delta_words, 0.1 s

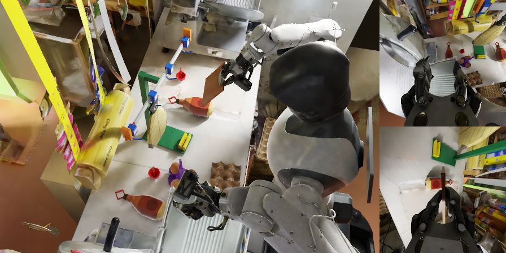R 131 1102 931, -63 72 -28, -77 -61 19, 7. L -16 926 375, -76 57 31, 37 0 93, 51. Camera 1335, 0 84 55, 100 -1 0

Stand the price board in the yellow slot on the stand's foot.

R left 33 up 4 near 30 tipnear 1 cw 1 tipright 6 close 7 L right 0 tipaway 0 open 1
